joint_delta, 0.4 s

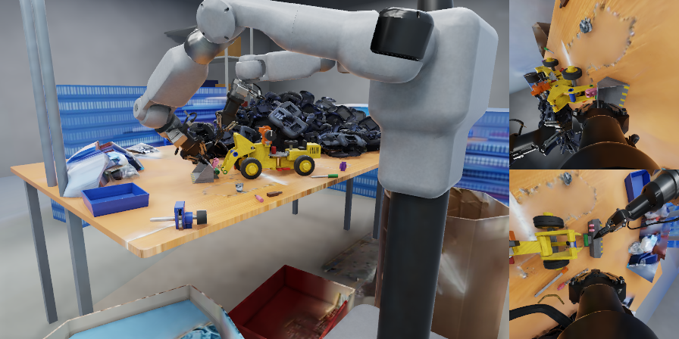R joints 35 79 -71 56 3 8 -58, 696 60 110, 33 27 -90, 53 74 42, 0. L joints 138 65 -50 -52 45 -31 -59, 635 143 52, 11 -75 -66, 41 63 -65, 5. Camera -249 853 295, 67 -71 -23, -73 -68 0

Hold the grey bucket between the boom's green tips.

L488504501487498500518495
